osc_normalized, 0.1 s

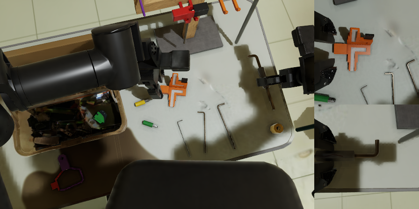R 330 -389 24, 28 13 -95, -2 -99 -14, 21. L 389 -40 34, -10 -26 -96, -95 30 2, 30. Camera 156 24 780, 23 -5 -97, -23 -97 0

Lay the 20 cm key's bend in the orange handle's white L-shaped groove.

[-0.013, 0.033, 0.011, 0.038, -0.007, -0.003, 1.00, -0.013, 0.001, 0.001, -0.021, 0.024, 0.026, 0.30]
